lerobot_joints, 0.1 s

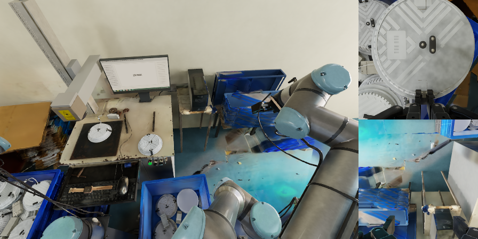R joints 44 -127 111 -94 -70 -42, 370 -448 431, 48 0 -88, 1 100 0, 87. L joints 140 -60 96 -126 -90 106, 299 953 46, 0 -1 -100, 83 56 0, 13. Camera -69 -67 928, 65 -2 -76, -5 -100 -2
{"right_j1.pos": 43.9, "right_j2.pos": -127.3, "right_j3.pos": 110.6, "right_j4.pos": -94.4, "right_j5.pos": -70.2, "right_j6.pos": -41.7, "right_grip.pos": 100, "left_j1.pos": 140.3, "left_j2.pos": -59.8, "left_j3.pos": 96.2, "left_j4.pos": -126.1, "left_j5.pos": -90.1, "left_j6.pos": 106.5, "left_grip.pos": 15}

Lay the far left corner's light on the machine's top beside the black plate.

{"right_j1.pos": 43.9, "right_j2.pos": -127.3, "right_j3.pos": 110.6, "right_j4.pos": -94.4, "right_j5.pos": -70.2, "right_j6.pos": -41.7, "right_grip.pos": 100, "left_j1.pos": 140.3, "left_j2.pos": -60.2, "left_j3.pos": 96.0, "left_j4.pos": -125.8, "left_j5.pos": -90.2, "left_j6.pos": 106.4, "left_grip.pos": 0}
